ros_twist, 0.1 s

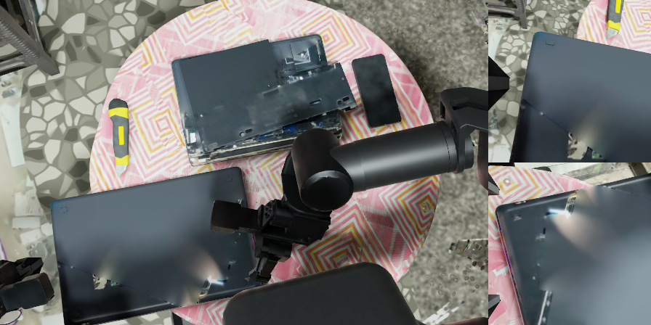R 169 15 87, -17 32 -93, 92 -28 -26, 93. L 225 440 88, 37 -27 -89, -93 -13 -35, 0. Camera 148 45 1139, 18 -4 -98, -19 -98 0

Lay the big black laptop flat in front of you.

right_twist: {linear: {x: -0.008, y: 0.003, z: -0.014}, angular: {x: -0.01, y: 0.03, z: 0.01}}
right_gripper: {position: 0.094}
left_twist: {linear: {x: -0.006, y: 0.005, z: -0.012}, angular: {x: 0.00, y: 0.00, z: 0.00}}
left_gripper: {position: 0.000}
